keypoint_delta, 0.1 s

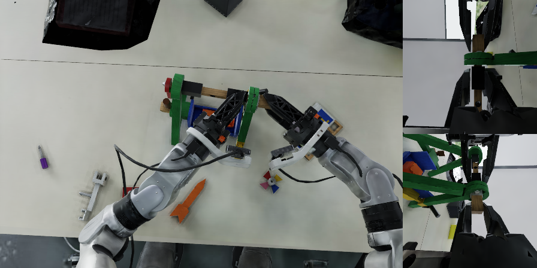R 119 643 219, -75 1 66, 0 -100 0, 18. L 71 643 220, 65 1 76, 0 100 -1, 20. Camera 834, 0 97 24, 100 0 0

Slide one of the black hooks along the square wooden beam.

R500500500500482500500518500 L500500500500514500500486500
